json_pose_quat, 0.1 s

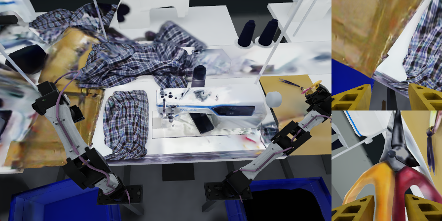R 486 -795 128, 94 -26 -20, -7 42 -90, 32. L 258 421 260, 28 17 -95, 51 -86 0, 40. Camera -174 21 976, 55 0 -84, -3 -100 -2
{"right": {"position": [0.486, -0.795, 0.128], "rotation": [0.476, -0.337, 0.697, -0.418], "gripper": 0.032}, "left": {"position": [0.258, 0.421, 0.260], "rotation": [0.045, -0.952, -0.259, -0.159], "gripper": 0.040}}

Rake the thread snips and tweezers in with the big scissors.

{"right": {"position": [0.487, -0.794, 0.134], "rotation": [0.492, -0.343, 0.680, -0.422], "gripper": 0.000}, "left": {"gripper": 0.039}}
